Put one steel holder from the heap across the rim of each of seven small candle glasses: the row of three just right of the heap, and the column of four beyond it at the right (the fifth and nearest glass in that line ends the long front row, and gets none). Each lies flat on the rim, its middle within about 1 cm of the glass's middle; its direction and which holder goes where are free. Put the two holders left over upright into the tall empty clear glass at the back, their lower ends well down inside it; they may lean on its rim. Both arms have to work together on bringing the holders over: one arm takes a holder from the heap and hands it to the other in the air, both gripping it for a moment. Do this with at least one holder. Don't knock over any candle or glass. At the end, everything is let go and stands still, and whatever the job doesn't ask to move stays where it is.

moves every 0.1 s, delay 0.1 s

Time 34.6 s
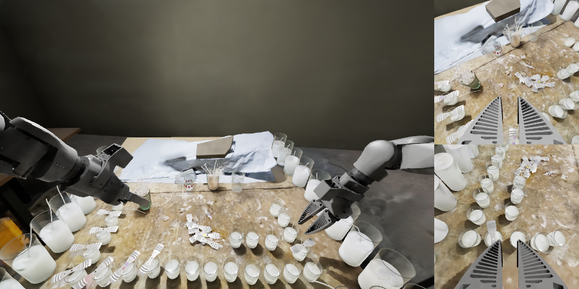C530 R572642353455589504487489599031e629527278 L441612350525586544587500451032e379534249 E500530

R435495554505516507500e486500532
R430501548503517506500e482503535
R427508538500517505500e478507537
R426516523497516504500e474511538
R428525504494515502500e471514536
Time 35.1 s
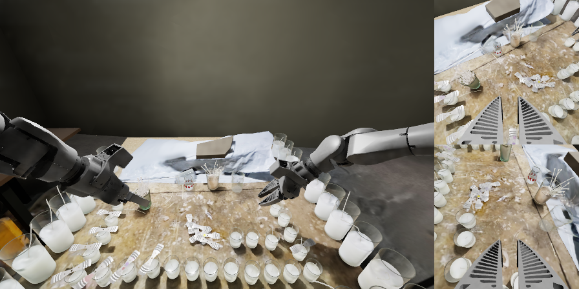C530 R540639378450583524518483597031e621528292 L441612350525586544587500451032e379534249 E500530

R431532486492513500500e469517533
R436535468490510498500e468519530
R443535454489507496500e468521526
R450532445489504495500e469521521
R459528441489502494500e472521517
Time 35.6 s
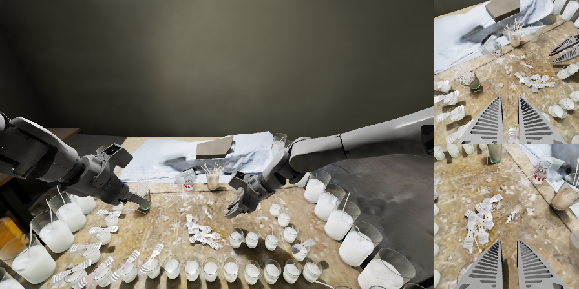C530 R509652368457588522538495592031e607536307 L441612350525586544587500451032e379534249 E500530

R468521445491500495500e476518513
R477515455493499496500e482514508
R485508472495499498500e488509505
R492504487e494505502
R496501496
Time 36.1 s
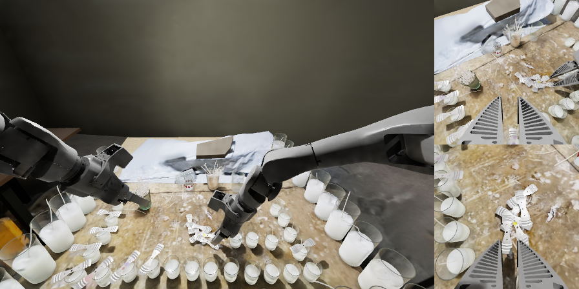C530 R497660348464593511538504592031e597542312 L441612350525586544587500451032e379534249 E500530

R497500499
R497500499
R497499499
hold
hold
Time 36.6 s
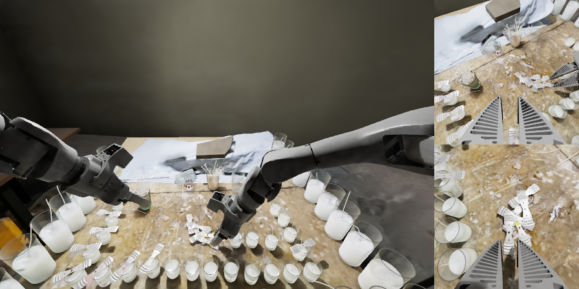C530 R497660348464592511538504592031e597543312 L441612350525586544587500451032e379534249 E500530

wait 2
R499506500
R499512500501500499500
R499513501
R499510501
R501508501
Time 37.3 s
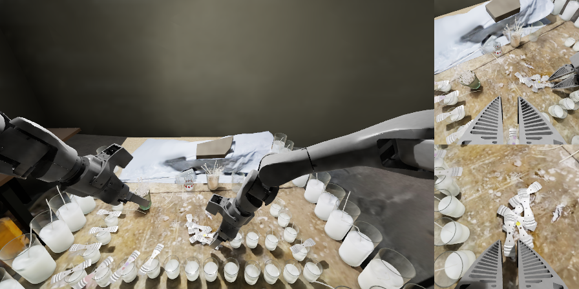C530 R496664347464593511539503592031e596545312 L441612350525586544587500451032e379534249 E500530

R501506500
R501505500
R501504501
R501504501
R500504500
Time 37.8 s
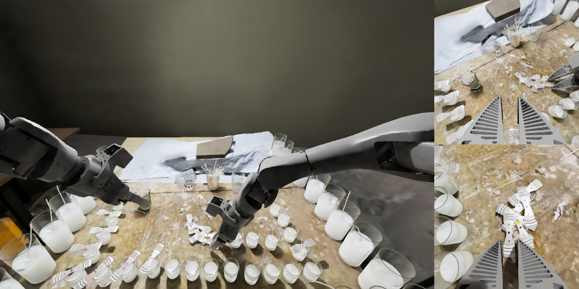C530 R496665348464593512539503592031e595546312 L441612350525586544587500451032e379534249 E500530

R501503500
R501503501
R501503501
R501503500500500499495
R501502500500500499495
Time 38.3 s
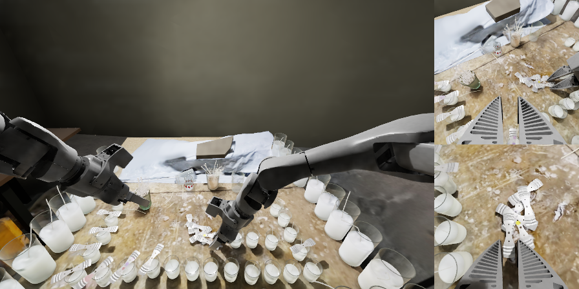C530 R496666348465593512539503592030e595546312 L441612350525586544587500451032e379534249 E500530

R501502499500500500495
R502501500500500500495
R502501500500500500495
R501501500500500500495
R500501500500500500495
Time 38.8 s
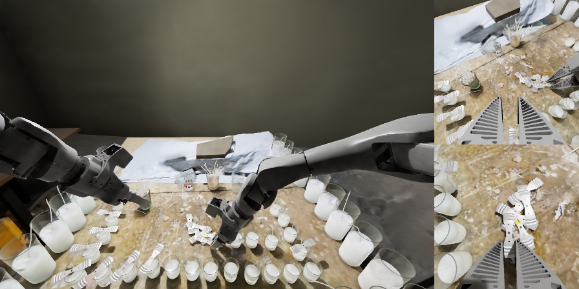C530 R496667348465593512539503592022e595546313 L441612350525586544587500451032e379534249 E500530

R500500500500500500495
R500500500500500500509
R500497500
R500494500
R500489501
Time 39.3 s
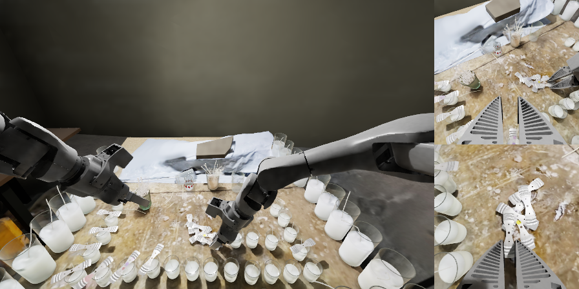C530 R496666347465593512539503592022e595546313 L441612350525586544587500451032e379534249 E500530

R501485501
R500483502
R499482503
R500482503
R500482503
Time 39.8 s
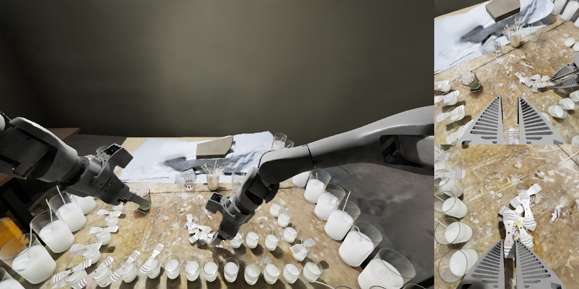C530 R496660347465593511539503592022e596542313 L441612350525586544587500451032e379534249 E500530

R499482502
R499483502
R500483502
R500483502
R499482503
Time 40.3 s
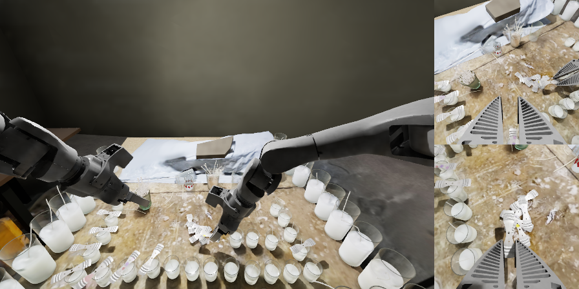C530 R496652347465593511539503592022e597538313 L441612350525586544587500451032e379534249 E500530

R499482503
R500482502
R500483501
R500482502
R500483502
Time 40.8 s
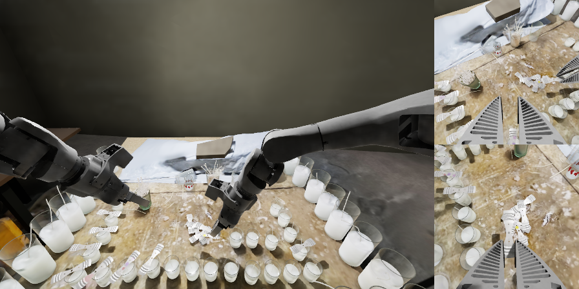C530 R496645347465593511539503592022e598534313 L441612350525586544587500451032e379534249 E500530

R499489502
R499495501
R499497501
R499497501
R499497501
R499497501
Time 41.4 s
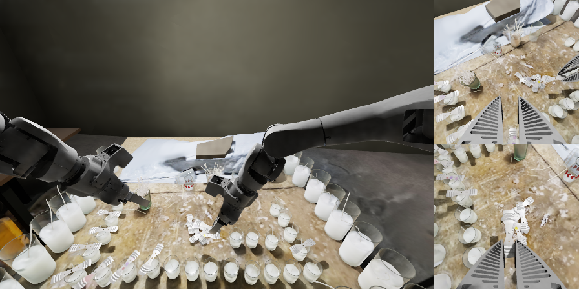C530 R496642347465593512539503592022e598532313 L441612350525586544587500451032e379534249 E500530

hold
hold
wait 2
R511501504501502499500e506497497
R540502512502509497500e520490488
R574503516503519495500e538483474
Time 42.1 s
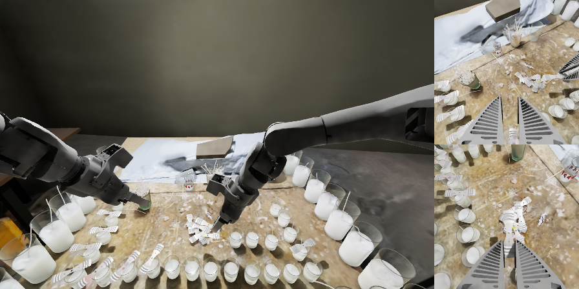C530 R503643349468594514543501590022e603530309 L441612350525586544587500451032e378534249 E500530

R594499516504527494500e549480460
R598494505503531496500e552483449
R588492491502532498500e549489441
R567492481501530500500e539497442
R542493478500524502500e528503452
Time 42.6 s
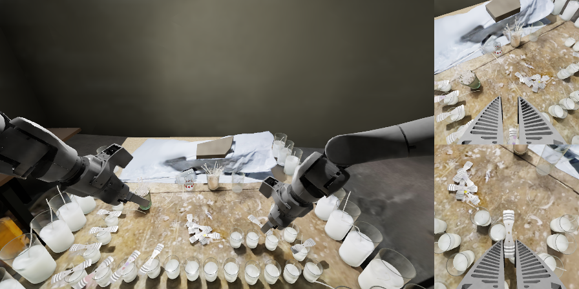C530 R547644348487595527579494561022e622524291 L441612350525586544587500451032e379534249 E500530

R520494484500515503500e516504468
R506496495500506502500e506502486
hold
hold
hold
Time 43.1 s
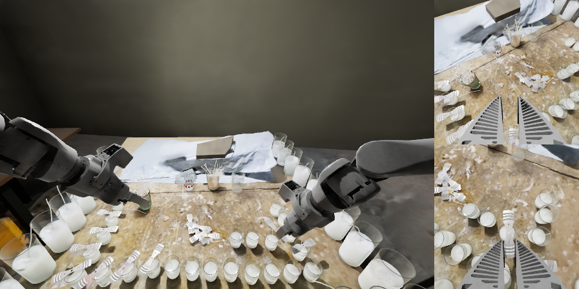C530 R555642343490595528589496545022e629525279 L441612350525586544587500451032e379534249 E500530

hold
R498506500
R498512500
R498515501
R498515501
R498514501
R498512501
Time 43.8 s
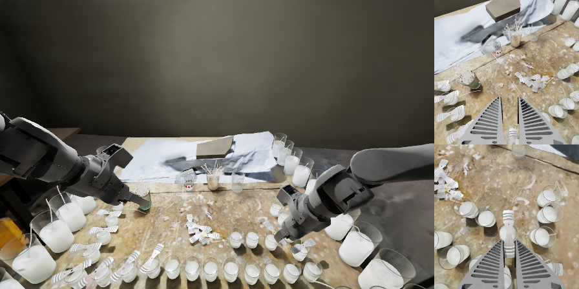C530 R555648344490595528589496545022e628526281 L441612350525586544587500451032e379534249 E500530

R498510501
R499509501
R499506501
R499505501
R499503501500500500514
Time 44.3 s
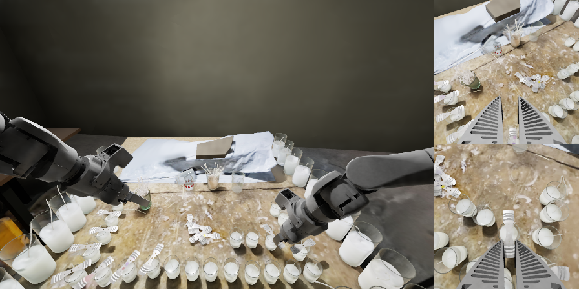C530 R555652344490595528589496545022e627528282 L441612350525586544587500451032e379534249 E500530

R499501501500500500511
R499501501500500500505
hold
hold
hold
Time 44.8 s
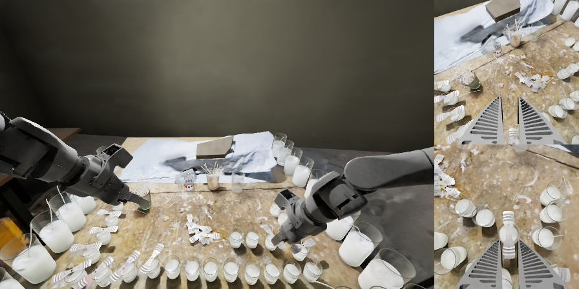C530 R554652344490595528589496545032e627528283 L441612350525586544587500451032e379534249 E500530

R500497500
R500494500
R500489500
R500485500
R500484501
R501483501
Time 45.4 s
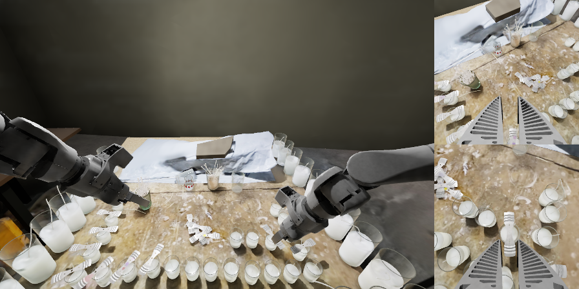C530 R554647344490596528589497545032e628526282 L441612350525586544587500451032e379534249 E500530

R501489501
R500496501
hold
hold
R498500504500498500500e499499503
R493501516502495500500e494497511
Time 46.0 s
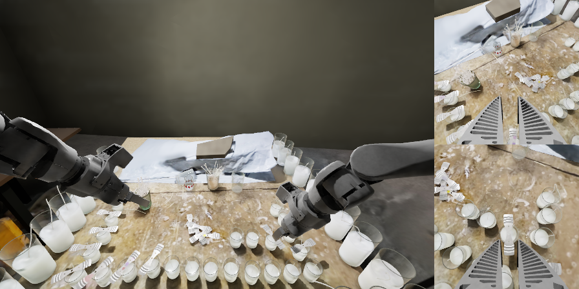C530 R554644345489595528589497545032e627525283 L441612350525586544587500451032e379534249 E500530

R485504530504490501500e488496522
R472506540505484502500e481497532
R458507544505479502500e474500539
R444510539504476503500e467504544
R432512528502473503500e461508544
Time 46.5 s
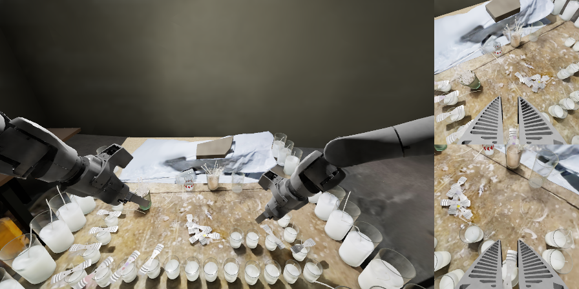C530 R538645363478592532575495566032e619524295 L441612350525586544587500451032e379534249 E500530

R422512516501472504500e456512541
R420513502500472504500e455516536
R424512491498474504500e456519529
R434511485497478503500e460518523
R450510484498483502500e468515516
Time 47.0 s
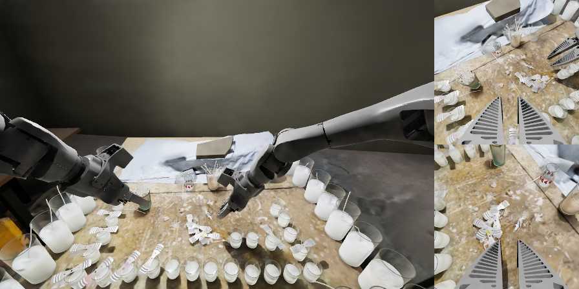C530 R497648366457589515533500594032e598530313 L441612350525586544587500451032e379534249 E500530

R469506488499490501500e480510509
R488504494499496500500e492505503
R499503498
R502502500
R502502500
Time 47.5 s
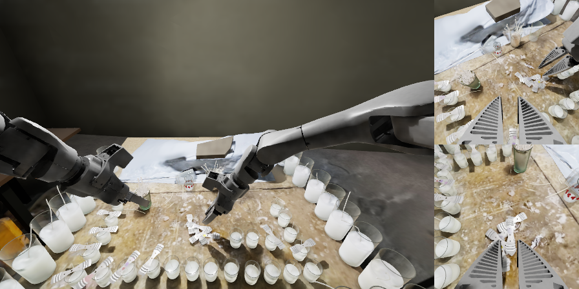C530 R489650363455589510525502597032e591534316 L441612350525586544587500451032e379534249 E500530

R502502500
R502502500
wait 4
R500506500
R500512500
R499515500
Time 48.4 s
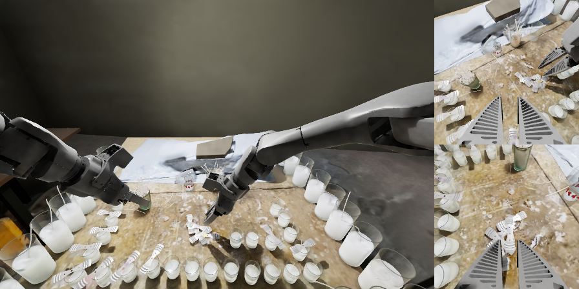C530 R489651363455589510525501597032e590535316 L441612350525586544587500451032e379534249 E500530

R500516500500500499500
R501513499
R500513500
R501515501
R501516500501499499500
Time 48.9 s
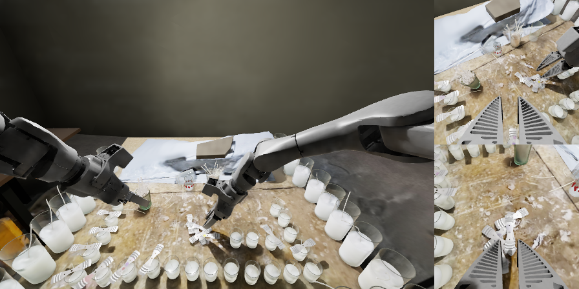C530 R489658363456589510525501597032e588538317 L441612350525586544587500451032e379534249 E500530

R500516500
R500512500
R501509499
R500507500
R500506500
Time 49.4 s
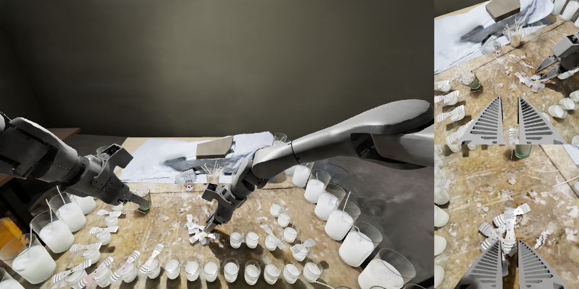C530 R489663363457590510524500597032e587542317 L441612350525586544587500451032e379534249 E500530

R501505500
R501504501
R501503501
R500503500
R500503500
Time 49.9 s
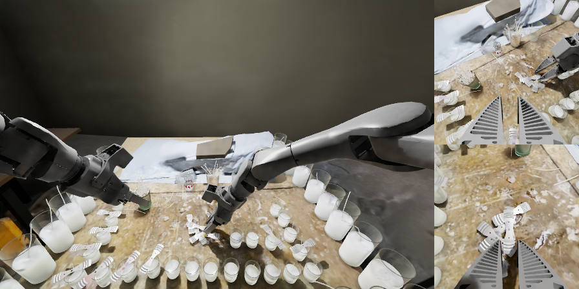C530 R489665363457590510524500597032e587543317 L441612350525586544587500451032e379534249 E500530

R501503500
R501503500
R501502500500500500495
R501501500500500500495
R501501500500500500495
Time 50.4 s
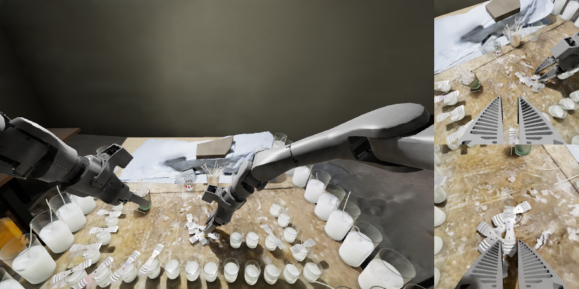C530 R489665363457590510524500597029e586543317 L441612350525586544587500451032e379534249 E500530

R501501499500500500495
R500501500500500500495
R500500500500500500495
R500500500500500500495
R500500500500500500495
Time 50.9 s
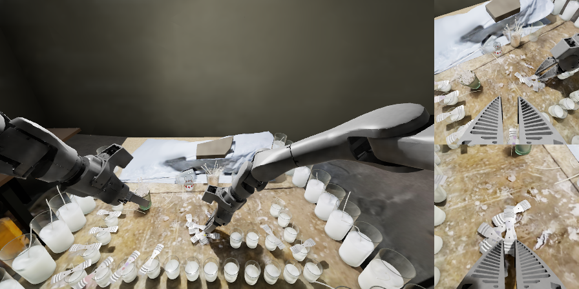C530 R489665363457590510524500597020e586543317 L441612350525586544587500451032e379534249 E500530

R500500500500500500495
R500500500500500500495
R500497500500500500509
R500494500
R500489501
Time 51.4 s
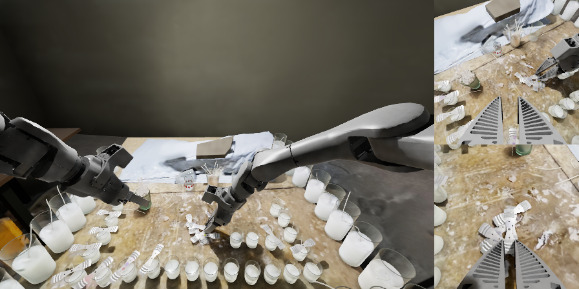C530 R489665363457590510523500597020e587543317 L441612350525586544587500451032e378534249 E500530

R501486501
R500484502
R499482502
R499481502
R499482503
